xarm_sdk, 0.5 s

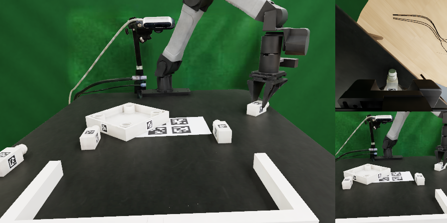R 269 274 30, -1 -1 -100, 76 65 -2, 26. Camera 982 -15 251, -95 2 -31, 3 100 -3
arm.set_servo_cartesian([268.9, 273.9, 29.6, -179.1, 0.0, 130.3])
arm.set_gripper_position(302)

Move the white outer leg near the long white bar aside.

arm.set_servo_cartesian([270.1, 272.4, 28.6, -178.9, -0.3, 130.4])
arm.set_gripper_position(166)
